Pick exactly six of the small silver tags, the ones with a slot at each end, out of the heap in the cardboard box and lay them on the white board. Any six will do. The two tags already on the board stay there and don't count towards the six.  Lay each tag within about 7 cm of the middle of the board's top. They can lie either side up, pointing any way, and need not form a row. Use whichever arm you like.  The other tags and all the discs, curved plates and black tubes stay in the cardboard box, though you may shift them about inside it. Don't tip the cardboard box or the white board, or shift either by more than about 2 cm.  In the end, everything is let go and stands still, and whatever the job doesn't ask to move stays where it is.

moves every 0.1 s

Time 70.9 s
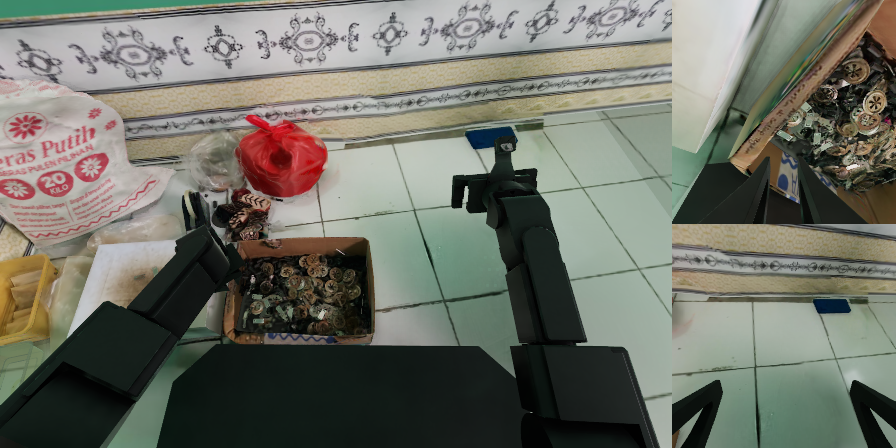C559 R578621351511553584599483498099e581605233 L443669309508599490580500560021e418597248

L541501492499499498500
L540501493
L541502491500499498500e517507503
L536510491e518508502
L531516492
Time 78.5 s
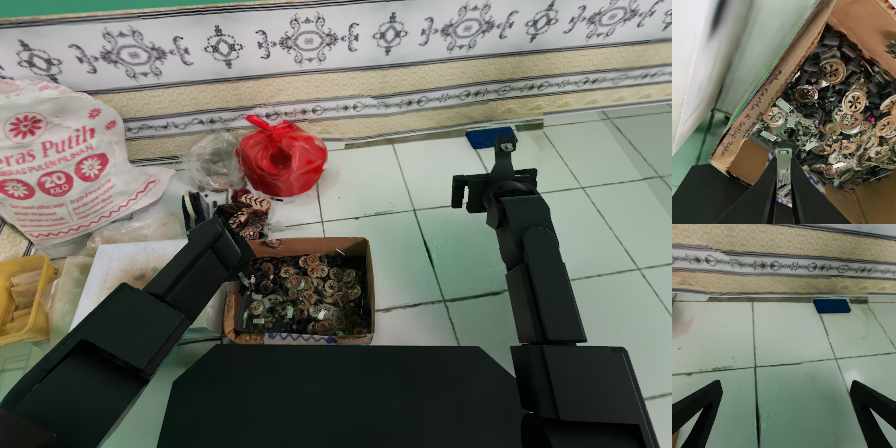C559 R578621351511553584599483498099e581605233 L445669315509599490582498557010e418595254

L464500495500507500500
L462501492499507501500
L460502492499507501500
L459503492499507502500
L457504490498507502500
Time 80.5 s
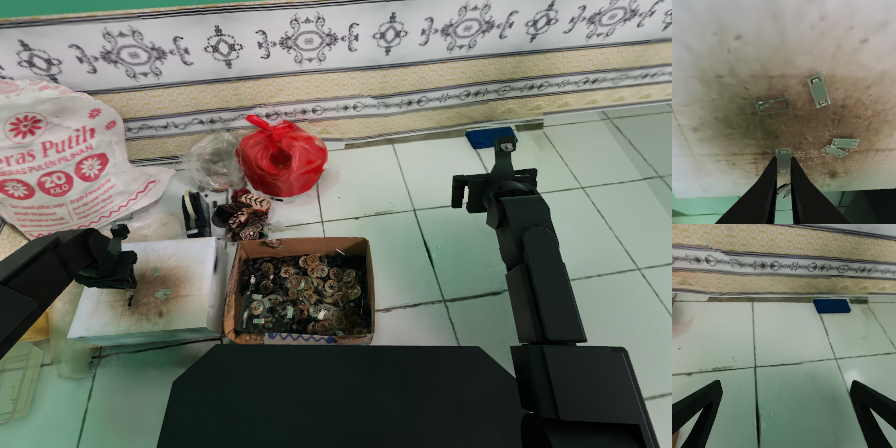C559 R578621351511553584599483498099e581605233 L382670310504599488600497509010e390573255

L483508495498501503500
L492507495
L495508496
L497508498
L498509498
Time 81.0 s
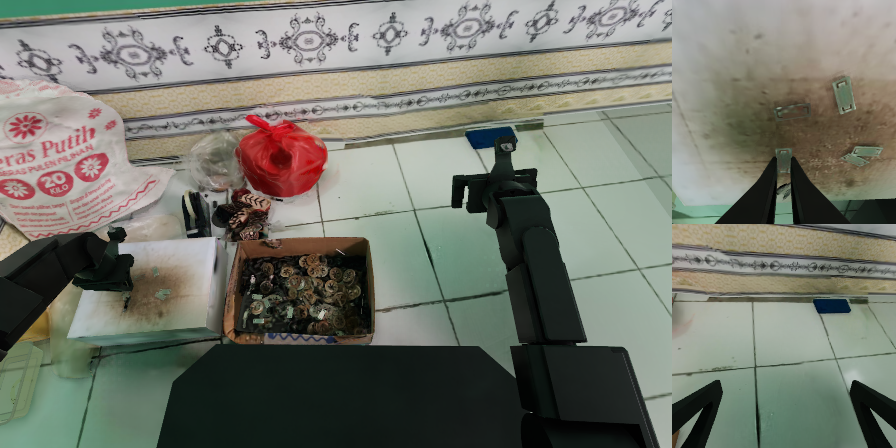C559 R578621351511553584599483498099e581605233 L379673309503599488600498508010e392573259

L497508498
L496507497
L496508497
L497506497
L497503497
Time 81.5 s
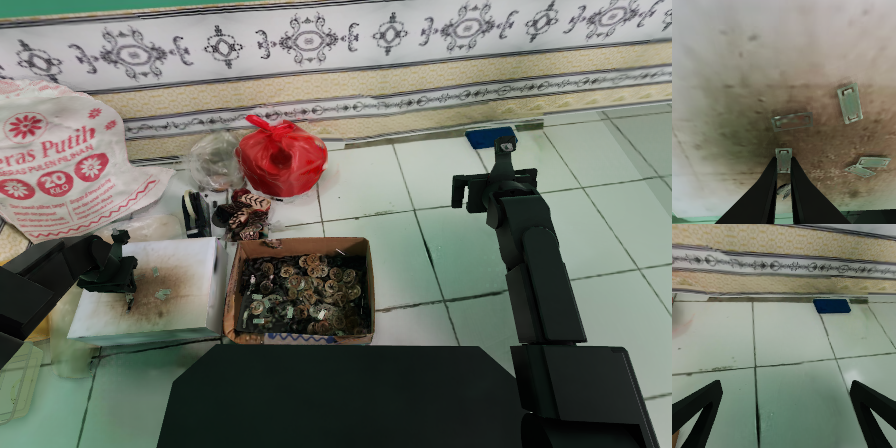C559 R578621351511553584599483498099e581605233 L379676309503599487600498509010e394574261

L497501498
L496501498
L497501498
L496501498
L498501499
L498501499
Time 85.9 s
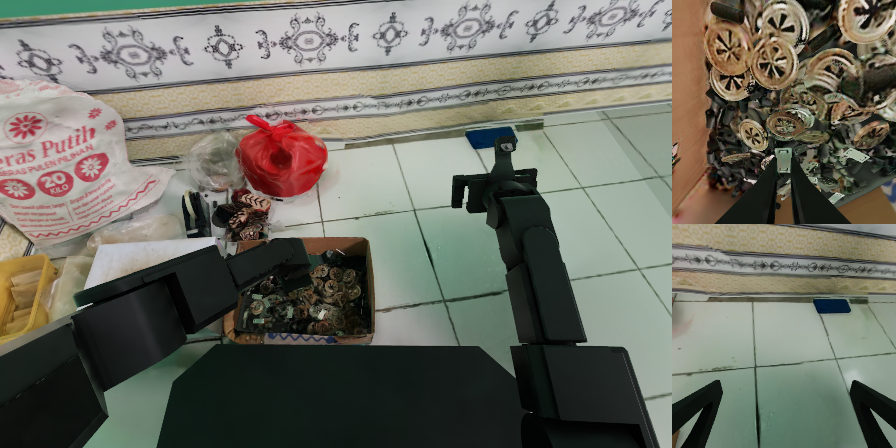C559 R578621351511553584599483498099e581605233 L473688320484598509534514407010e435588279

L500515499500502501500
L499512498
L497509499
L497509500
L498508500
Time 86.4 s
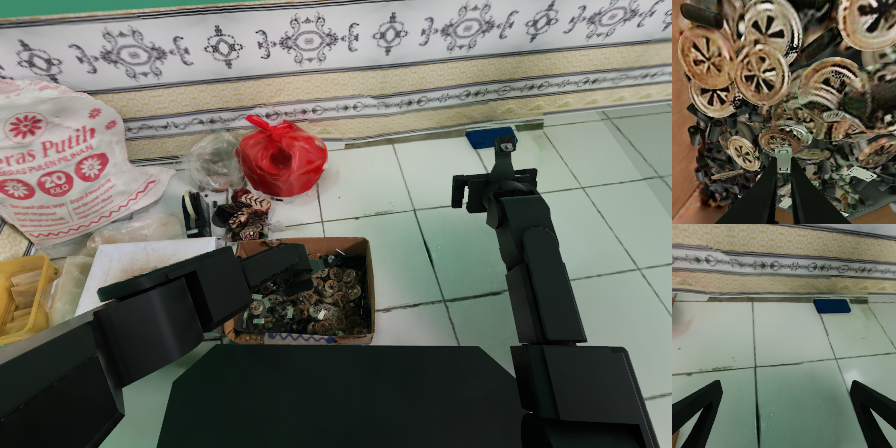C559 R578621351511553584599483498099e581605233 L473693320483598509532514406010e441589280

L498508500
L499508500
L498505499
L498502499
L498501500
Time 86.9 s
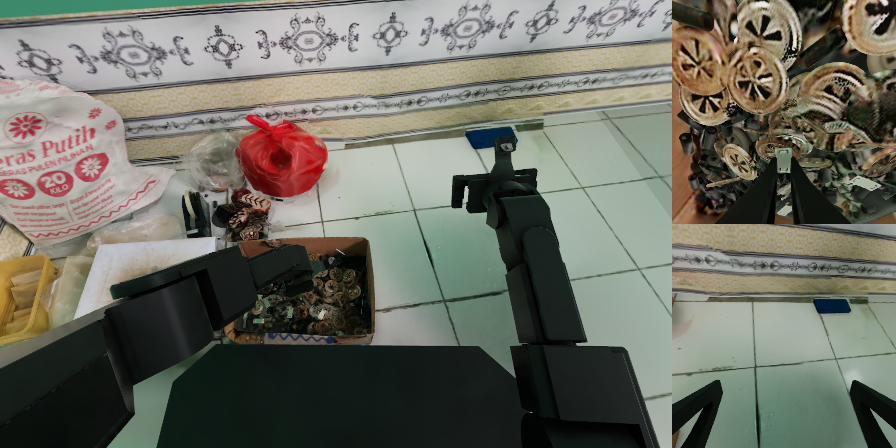C559 R578621351511553584599483498099e581605233 L473695320483598509532514406010e444589281

L498501500
L498501500
L498501500
L498501500
hold
L500501500500500500526
L500501500500500500526
L499501500500500500515
hold
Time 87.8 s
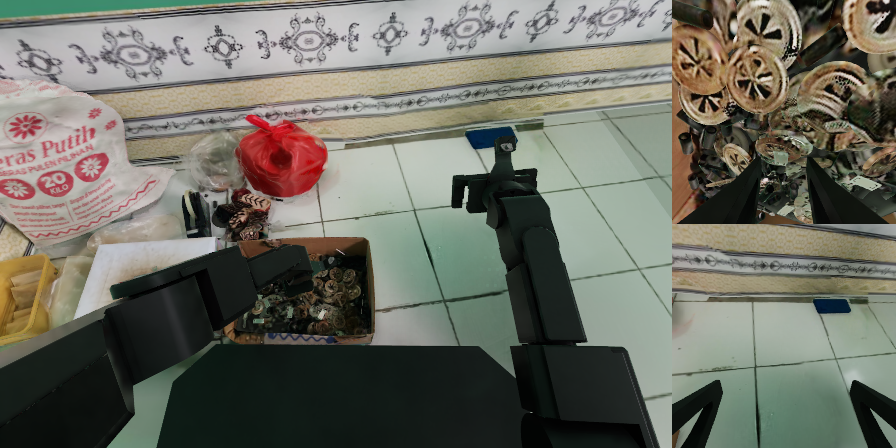C559 R578621351511553584599483498099e581605233 L473695320483598509532514406035e444589281

hold
hold
hold
hold
hold
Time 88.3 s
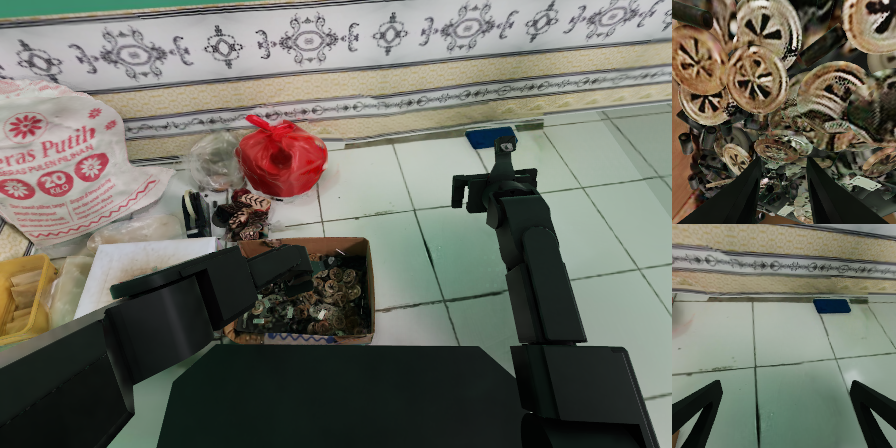C559 R578621351511553584599483498099e581605233 L473695320483598509532514406035e443589281

L500492497499504499500
L500484493498508498500
L502484487498513494500
L508490478497517491500
L511495474497519491500
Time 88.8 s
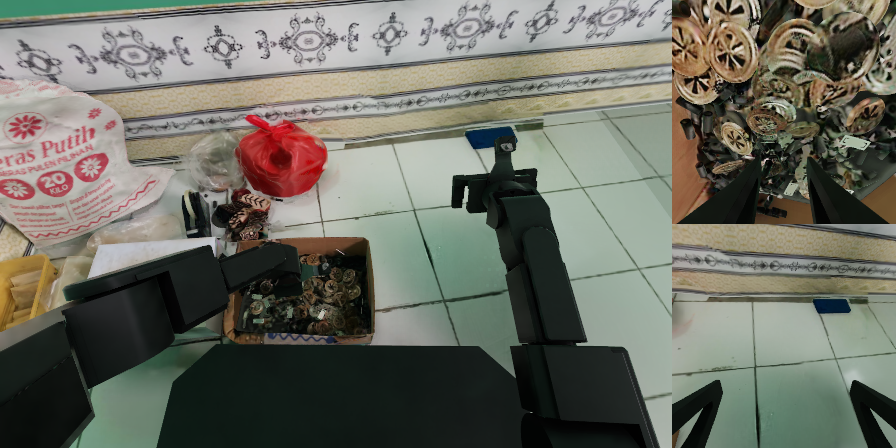C559 R578621351511553584599483498099e581605233 L470690316490599508514509401035e432587280

L509498471496519493500
L506501469495517494500
L506502472495514495500
L504502476496511496500
L506501485498506497500
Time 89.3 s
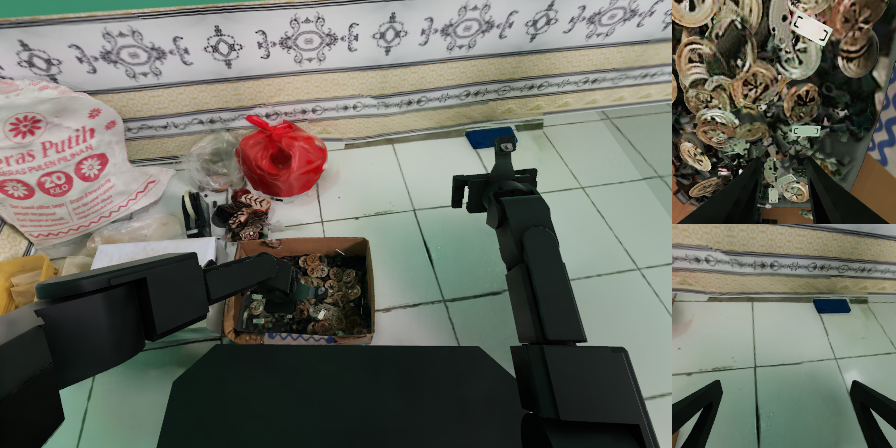C559 R578621351511553584599483498099e581605233 L470690306498600502491502400035e426585279

L505504489499503498500
L506507489499503498500
L504509488498502499500
L503510488
L502511487498501500500
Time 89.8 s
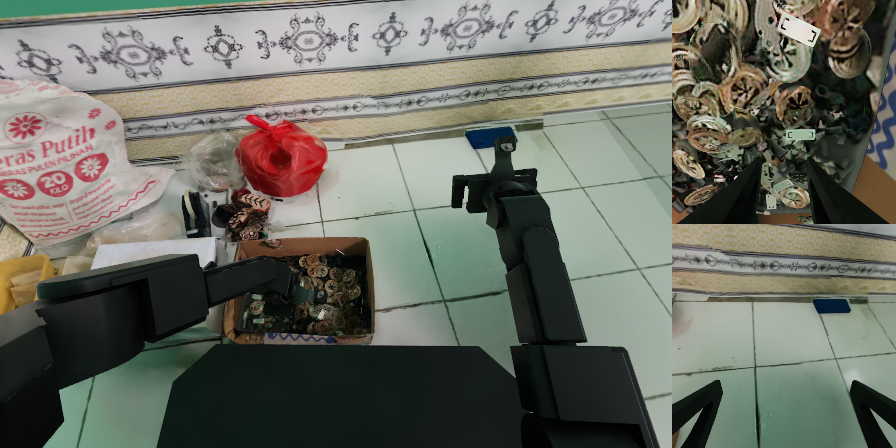C559 R578621351511553584599483498099e581605233 L471692304500600502487502401035e427585279

L503512486498502499500
L503511486
L502508488
L503506490
L504505491
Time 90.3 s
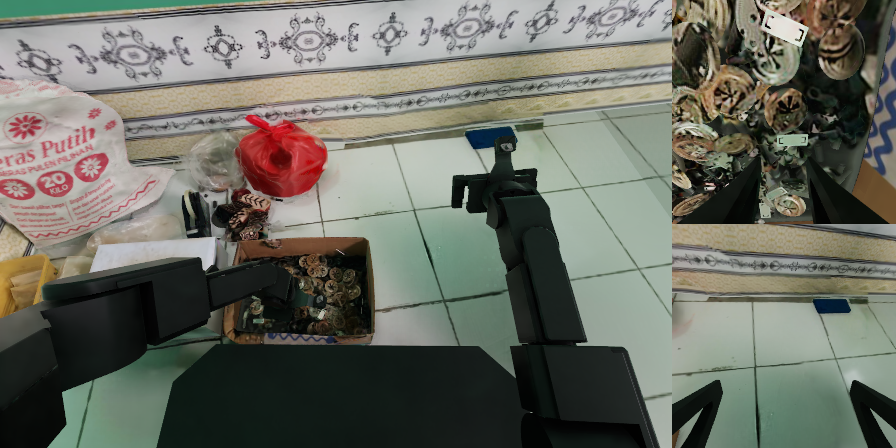C559 R578621351511553584599483498099e581605233 L470694303500600501486501401035e428586279

L504505491
L504504491
L504504491
L504504493
L503502497
hold
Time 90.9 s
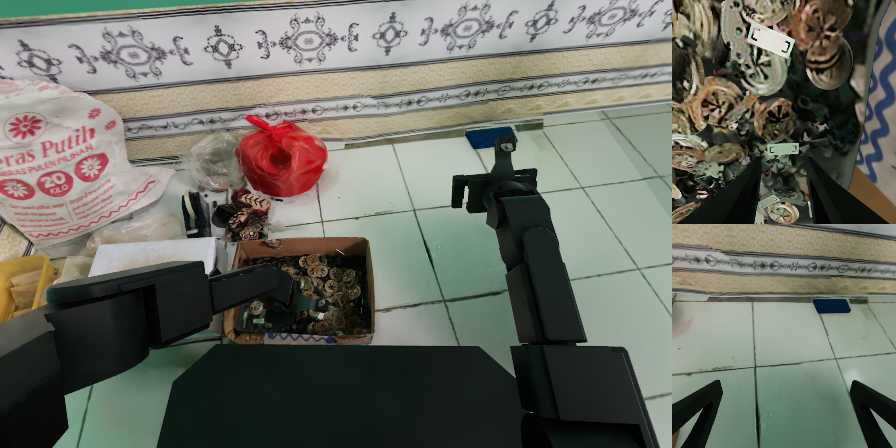C559 R578621351511553584599483498099e581605233 L472695300501600500485500401035e428587278

hold
hold
L499504500
L500507500
L501509499
L502507499
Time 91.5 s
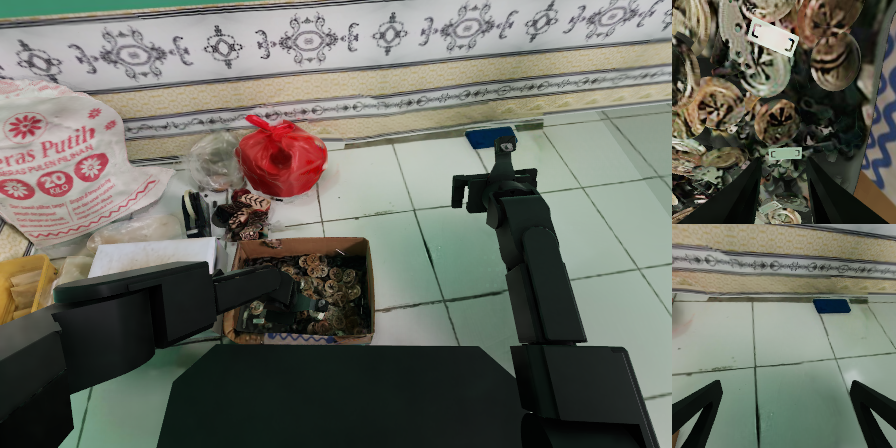C559 R578621351511553584599483498099e581605233 L472696301501600501486501401035e430587279

L501504498
L500502498
L500501498
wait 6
L501504500
L500507500
L499509500
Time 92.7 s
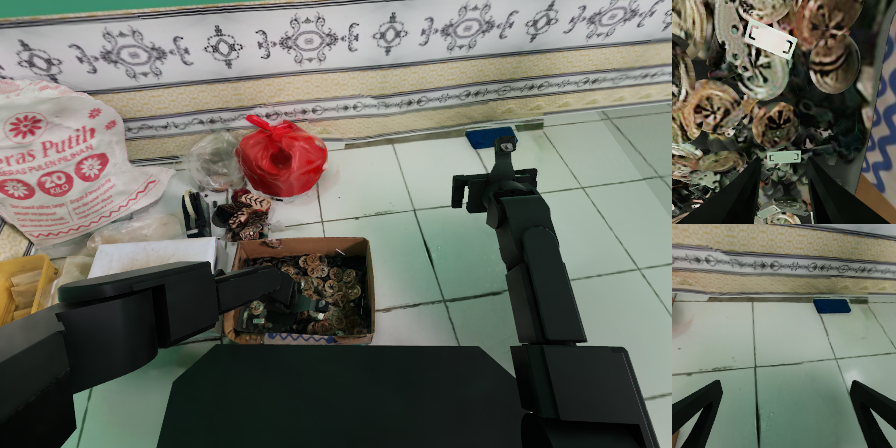C559 R578621351511553584599483498099e581605233 L472697301501600500485500401036e431587279

L499508500
L498508499
L498508498
L497508498
L496508498
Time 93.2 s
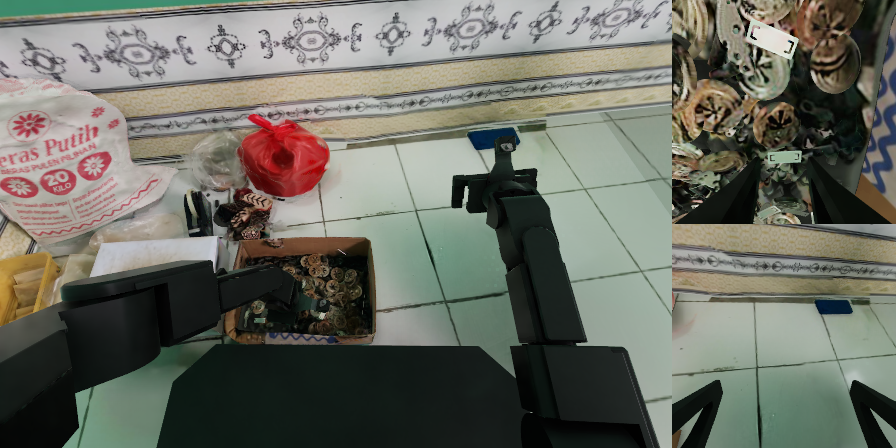C559 R578621351511553584599483498099e581605233 L473697301502600500485500401036e432587279

L496508498
L496508498 B501499495
L495508497 B501499494
L495508497 B501499493
L494508497 B501499493
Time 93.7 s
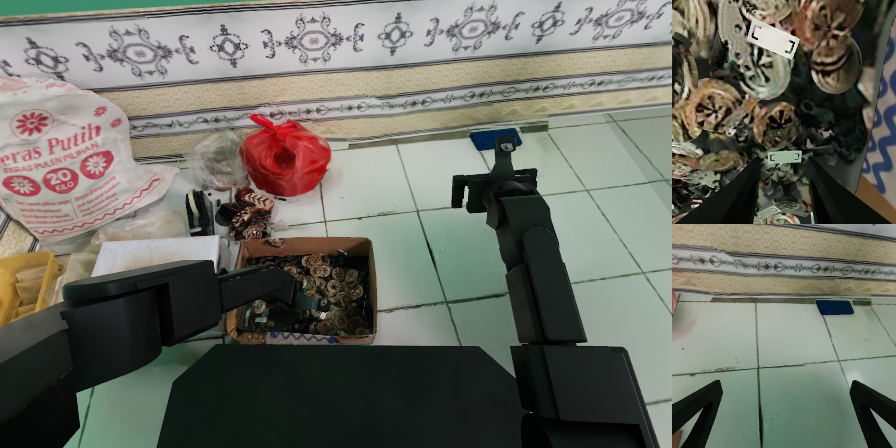C559 R578621351511553584599483498099e581605233 L473697301502600500485500401036e432587279

L494508497 B501499492
L494508497 B501499492
L493508497 B501499491
L493508497 B501499490
L493508497 B501499490
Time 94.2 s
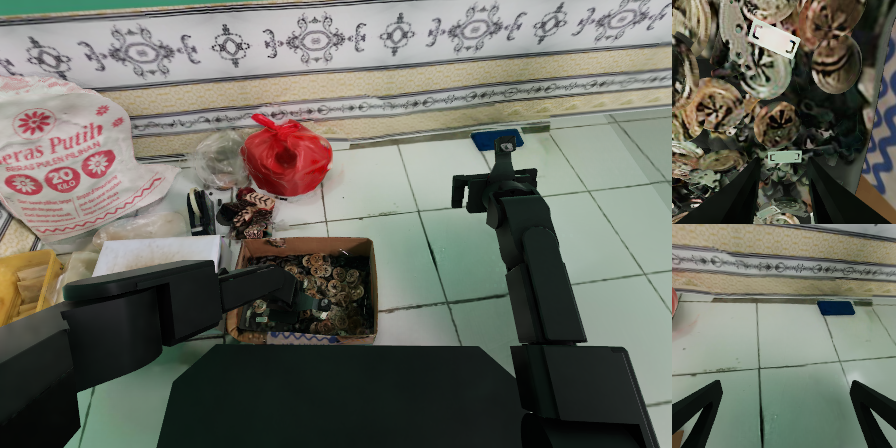C560 R575625351509553585599483499099e581609234 L472701300503600500487500401036e431592277

L492508496 B501499490
L492508496 B501499489
L492508496 B501499489
L492508496 B501499489
L492508497 B501499491
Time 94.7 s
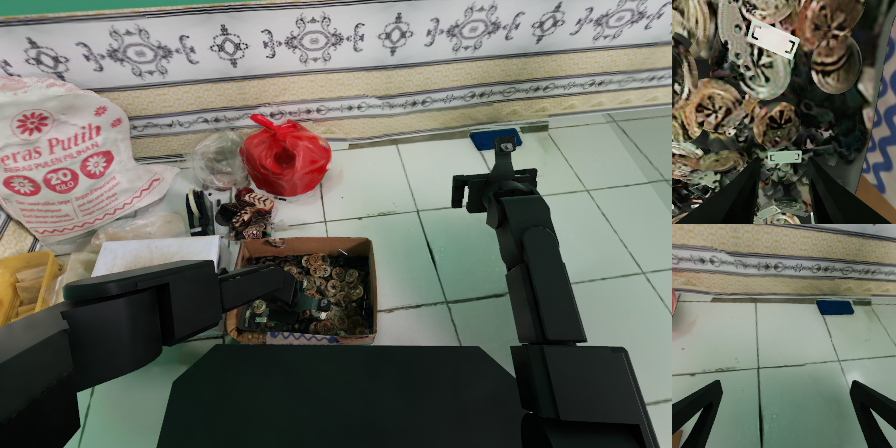C559 R578621351511553584599483497099e581605233 L473697301502600500485500401036e432587279

L494508497 B501499493
L495508497 B501499495
L496508498
L498508498
L498508498
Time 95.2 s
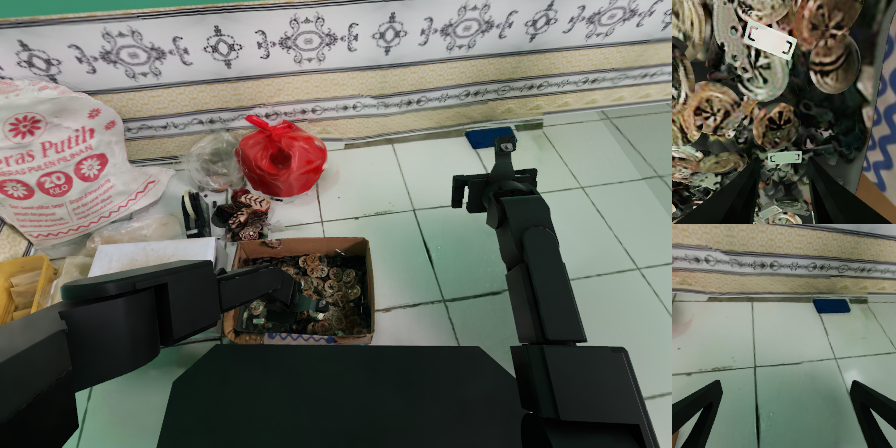C559 R578621351511553584599483497099e581605233 L472697301500600499484499401037e432587279

L499508499
L500508499
L501508499
L502508500 B501499506
L503508500 B501499507
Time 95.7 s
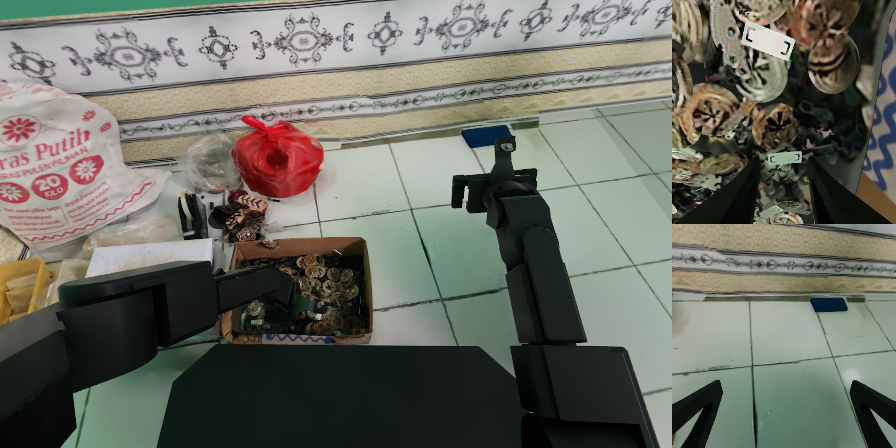C559 R578621351511553584599483498099e581605233 L471697300500600499484499401037e431587279

L504508500 B501499508
L504508500 B501499509
L505508501 B501499509
L505508501 B501499510
L506502501501499499495 B501499510
L508495501501499499495 B501499510
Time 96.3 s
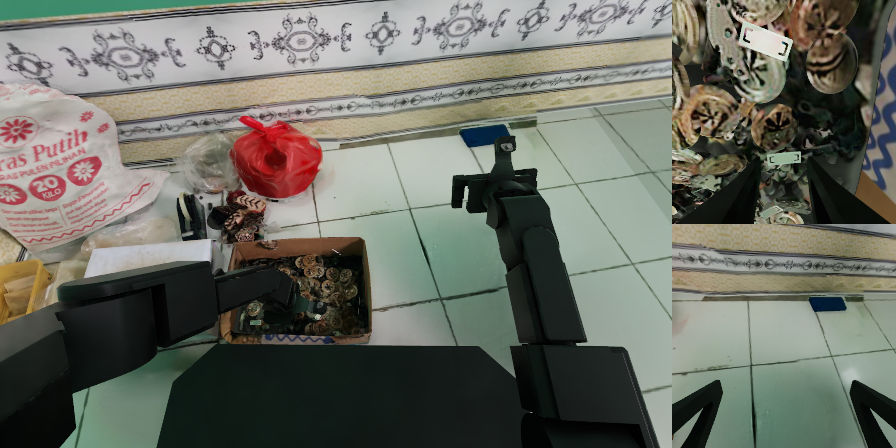C559 R578621351511553584599483497099e581605233 L470697300498600499484499401034e431587279

L508494502 B501499511
L510495500500499497500 B501499512
L504498501 B501499508
B501499506
hold
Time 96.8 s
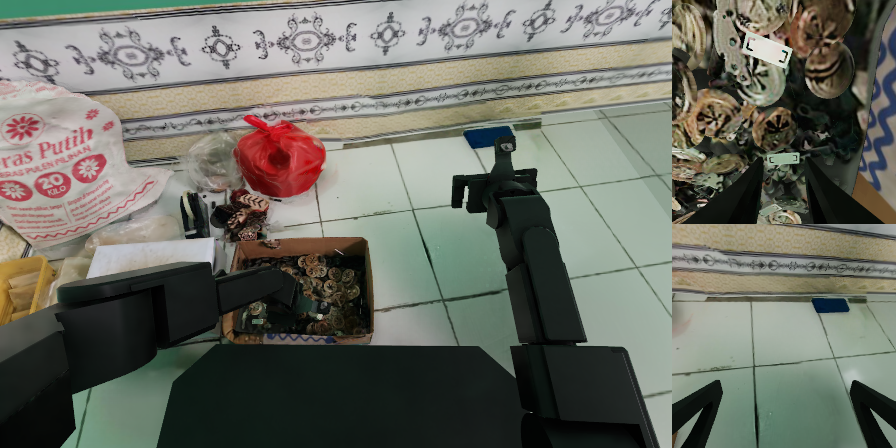C559 R578621351511553584599483498099e581605233 L472696300500600500484500401032e431587279

L500499502
hold
hold
hold
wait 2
L501503500
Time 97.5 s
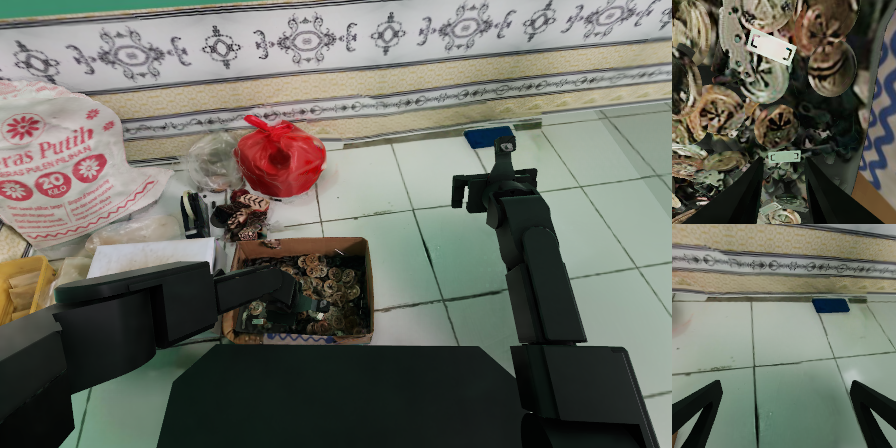C559 R578621351511553584599483498099e581605233 L472696300500600500485500401032e430587279

L501506500
L499509500
L497508500
L496506499
L496504499
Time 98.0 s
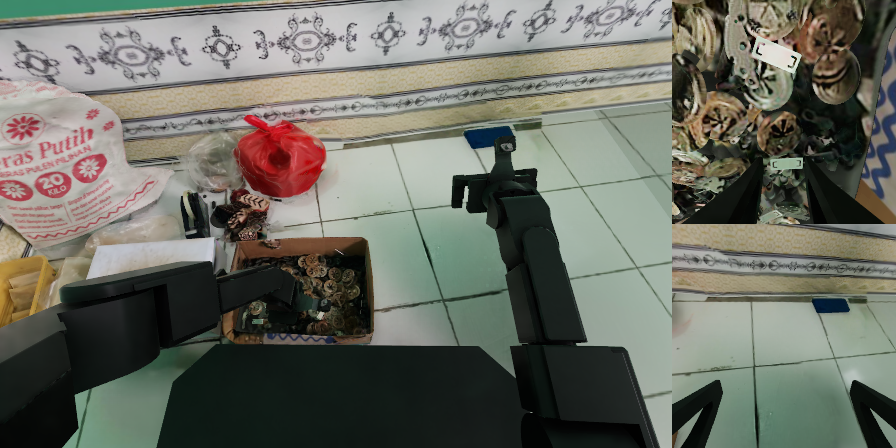C559 R578621351511553584599483498099e581605233 L473697301502600500486500401032e431588279

L496504499
L498504499
L499503499
hold
hold
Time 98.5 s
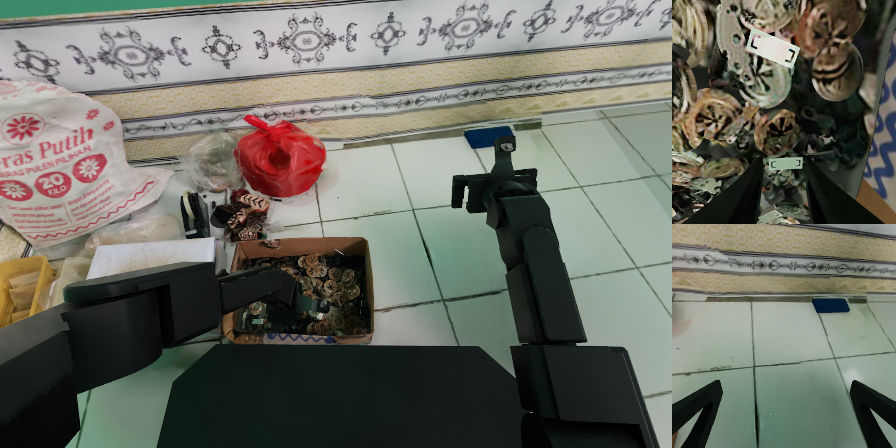C559 R578621351511553584599483498099e581605233 L472698301500600500486500401032e432588279

hold
L499503500
L499505500
L499504500
L500503499
hold
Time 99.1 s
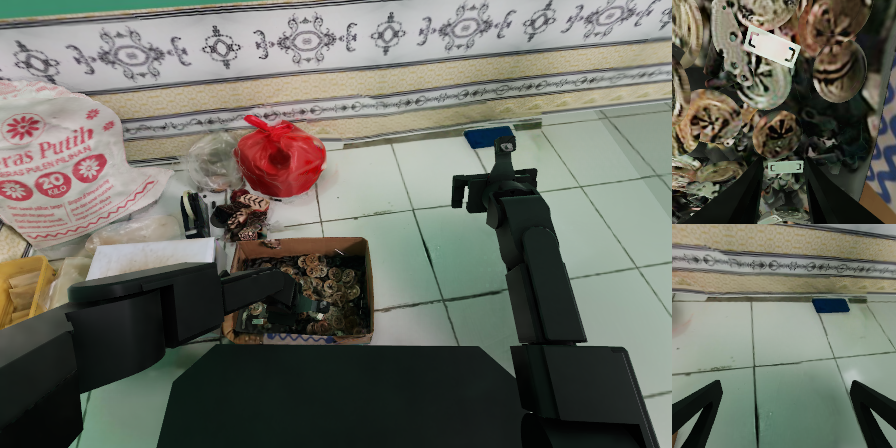C559 R578621351511553584599483498099e581605233 L472699301501600500486500401032e433588279

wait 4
L500502499
L500502499
L499502499
hold
hold
hold
L499501500500500500495
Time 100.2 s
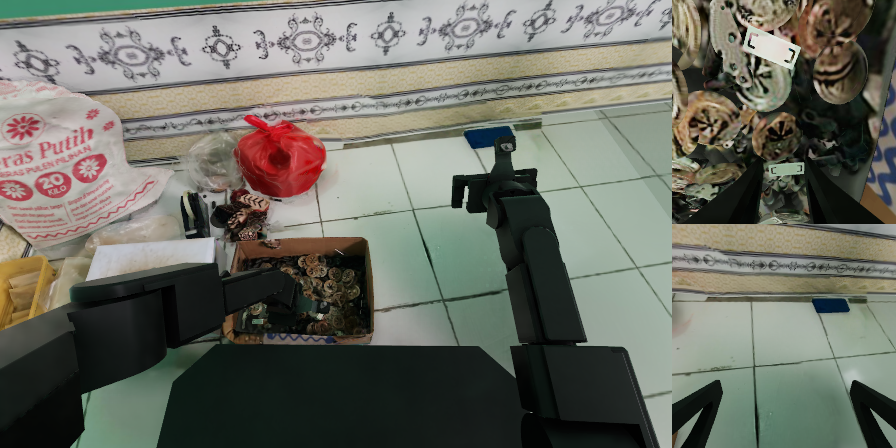C559 R578621351511553584599483498099e581605233 L472699301501600500486500401031e434588279

L499501500500500500495
L499501500500500500495
L499501500500500500495
L499501500500500500495
L499501500500500500495
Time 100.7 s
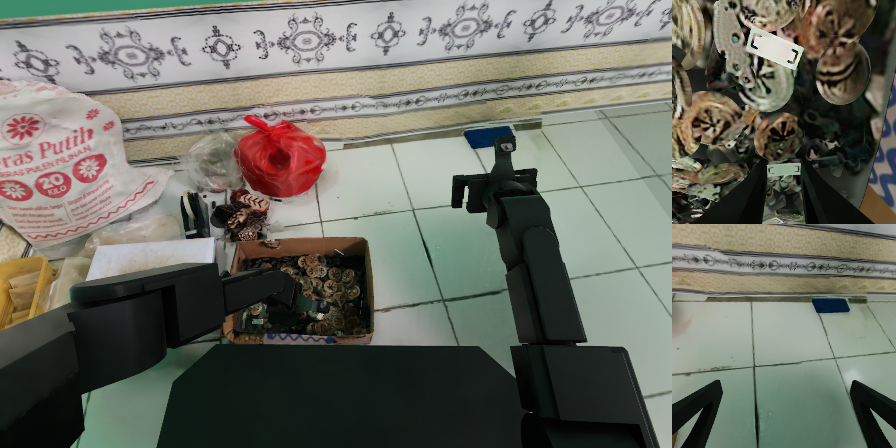C559 R578621351511553584599483498099e581605233 L472699301501600501486501401025e434588279

L499501499500500500495
L499501499500500500495
L500501499500500500495
L501501499500501500508
hold
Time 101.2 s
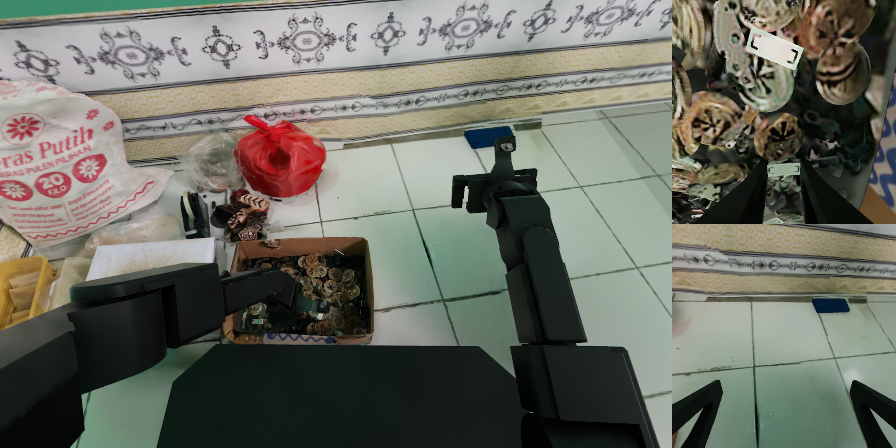C559 R578621351511553584599483498099e581605233 L472699301501600501486501401025e433588279

hold
hold
L500496500
L500491499
L501483500
L503476502
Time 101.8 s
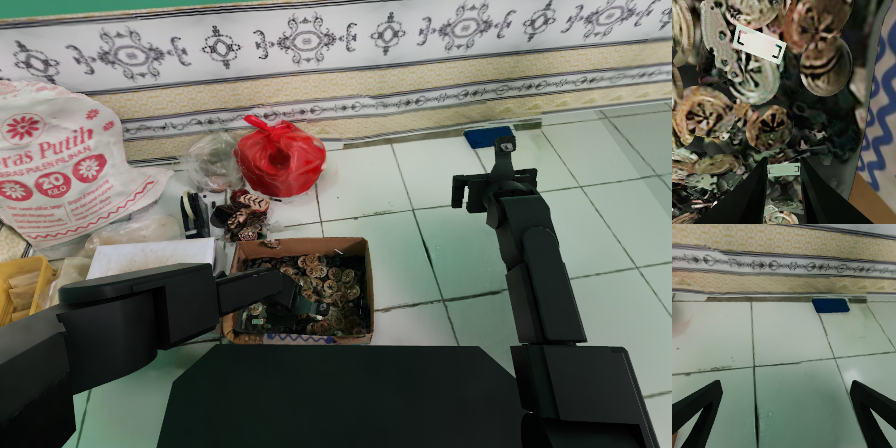C559 R578621351511553584599483498099e581605233 L472697299498600500484500401025e431588279

L501469505501497498500
L506462508501496496500
L505457509502496494500
L498455510502495495500
L488460511502494496500
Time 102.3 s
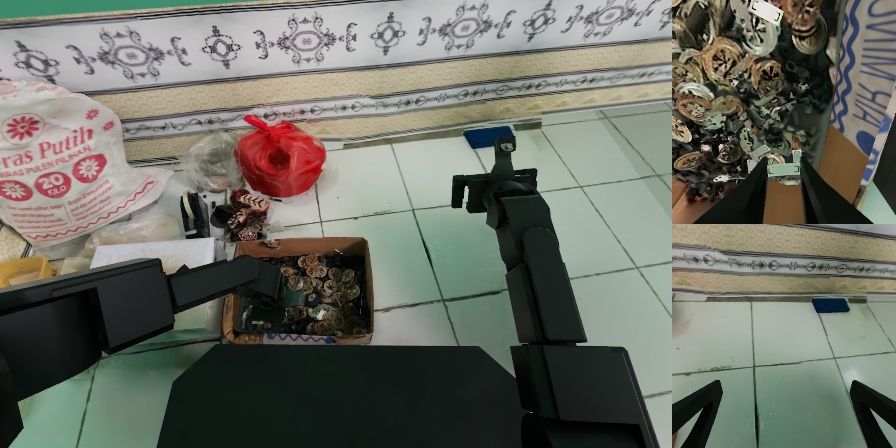C559 R578621351511553584599483498099e581605233 L464681299497600498491498400025e414582275

L485466512503495496500
L482472512503494496500
L479476512503494496500
L475481512502494497500
L474484511502493497500e478489488
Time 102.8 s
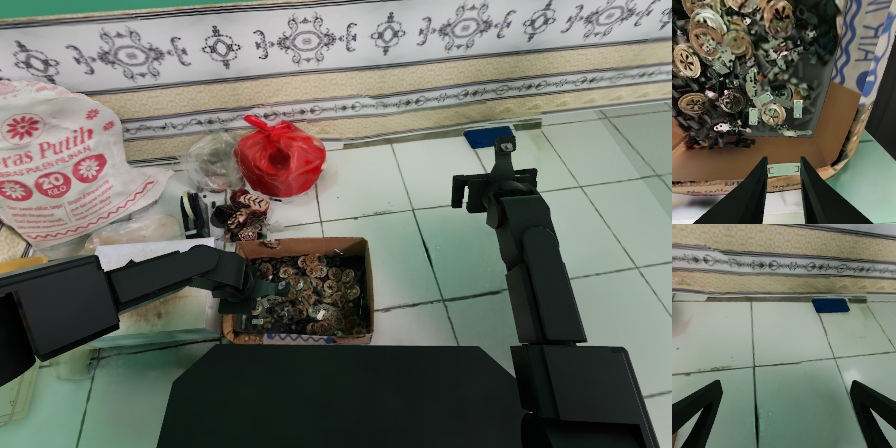C559 R578621351511553584599483498099e581605233 L449672300498600499501499400025e401574271

L474486512502493497500e481490488
L473489511502493497500
L471492510502493498500
L468493511502492499500
L465495510501491500500
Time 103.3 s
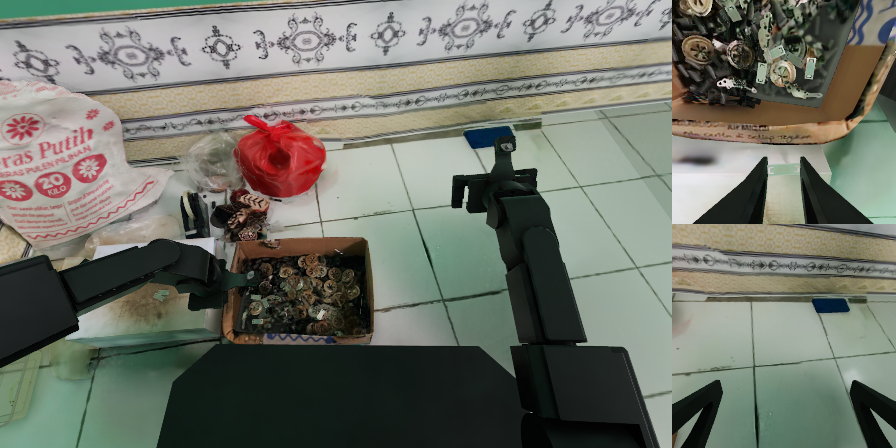C559 R578621351511553584599483498099e581605233 L435670302500600499511499401025e393569266

L463496510501491500500
L463496511501491499500
L463496511501491499500
L462496513502491500500
L462495514502491500500
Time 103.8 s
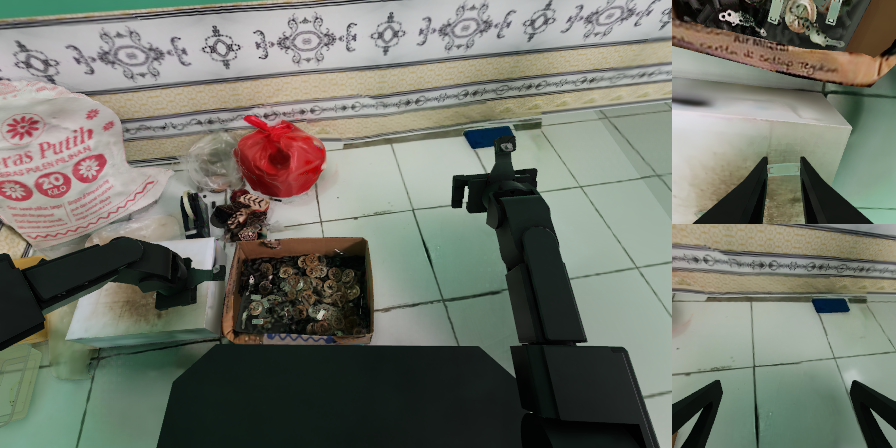C559 R578621351511553584599483498099e581605233 L417671303501600498522498403025e388565264

L462494515502491500500
L462494516503491500500
L462492519504492500500
L461492520503492501500
L459492520503492502500
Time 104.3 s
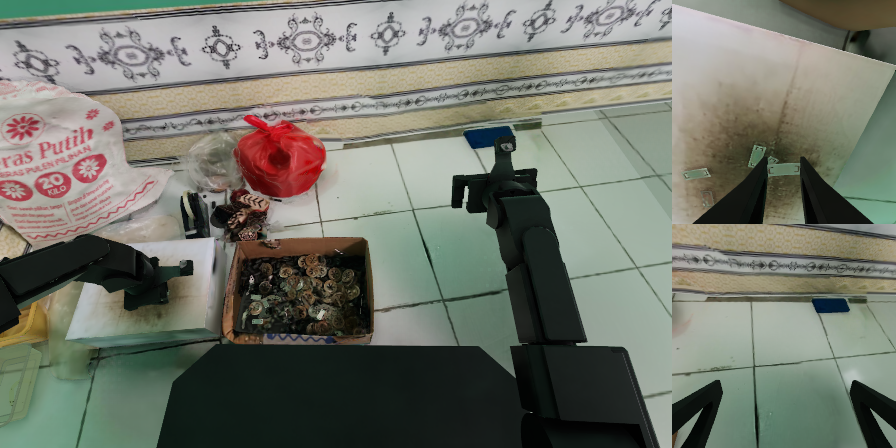C559 R578621351511553584599483498099e581605233 L401672304502600497533496406025e386562264

L459493520504493501500
L459494518503494501500
L461495516503494502500
L474496515503495502500e502500505
L483499513502497501500
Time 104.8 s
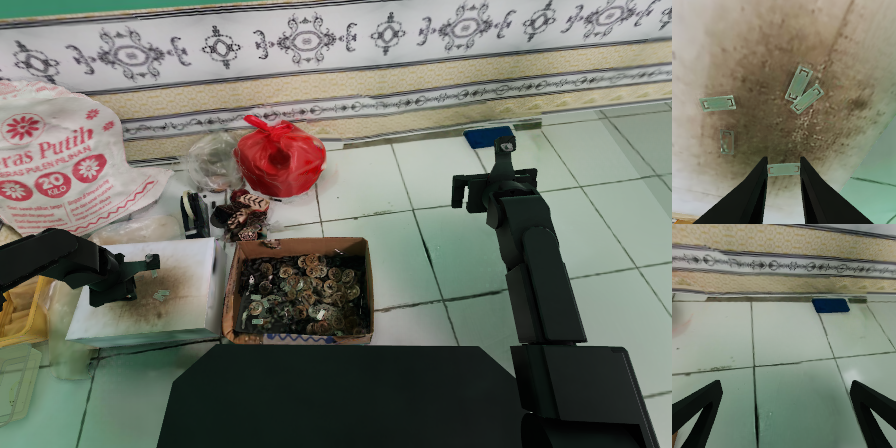C559 R578621351511553584599483498099e581605233 L383671306499600497540498408025e386560266

L490501517503497498500
L489501515502497500500
L487498516503497501500
L491498514503498500500
L497501513
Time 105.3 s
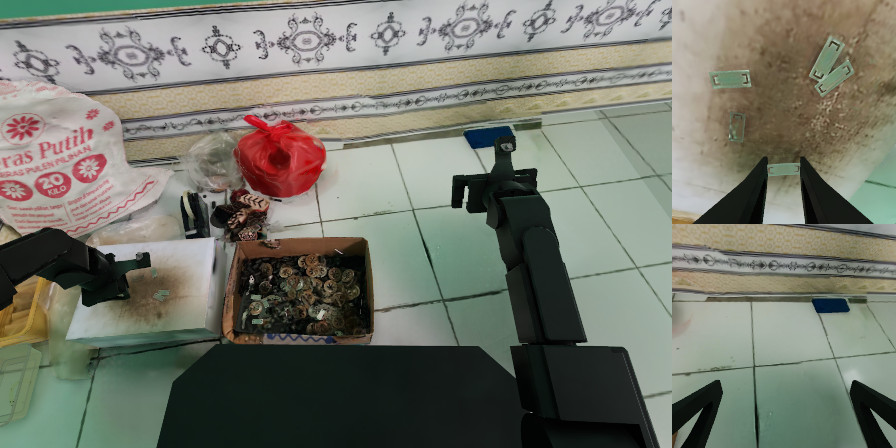C559 R578621351511553584599483498099e581605233 L377674306500600498544498410025e389562269

L503502514
L505503515
L503501514
L502501514
L502501514
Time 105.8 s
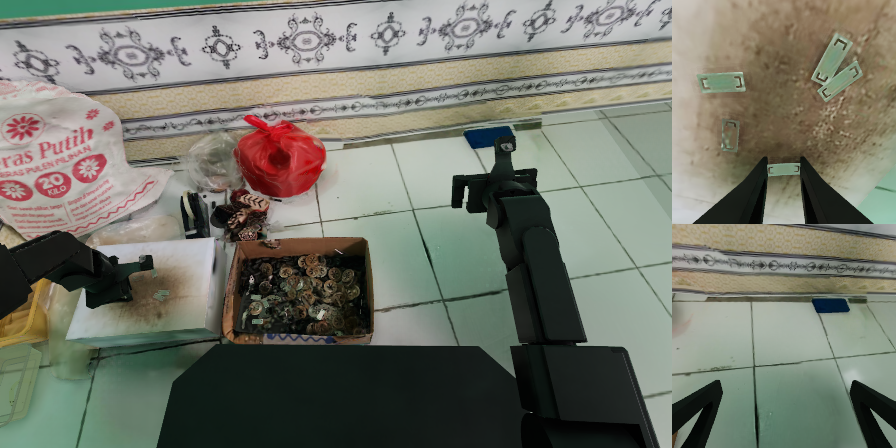C559 R578621351511553584599483498099e581605233 L377677306500600497544498410025e392564271

L503500515
L503497515
L503497515503501500500
L504496514503501500500
L504496514
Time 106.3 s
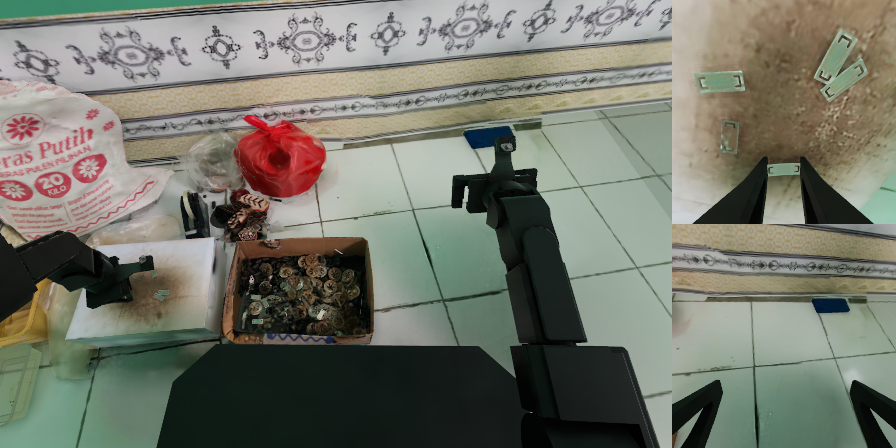C559 R578621351511553584599483498099e581605233 L377677307499600497543498410025e394565272

L505496514503500499500
L506497512
L505498510
L504500505
L502500502
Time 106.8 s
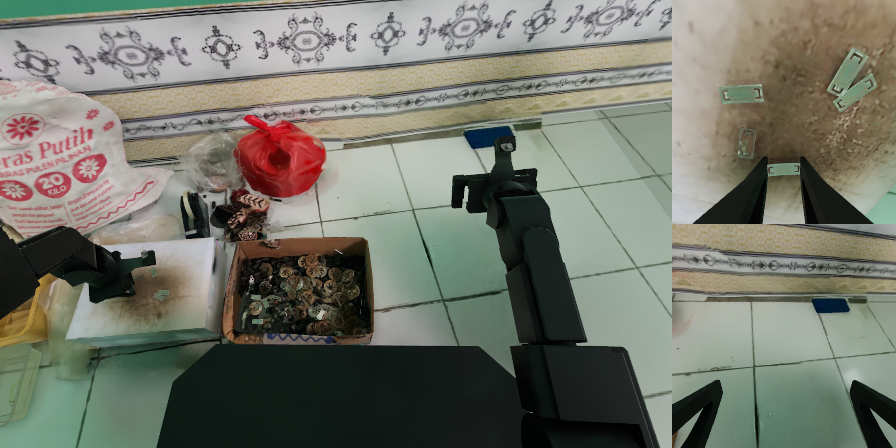C559 R578621351511553584599483498099e581605233 L378676310500600499543500410025e394564273

hold
hold
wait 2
L500501501500500500514
L500501501500500500507
hold
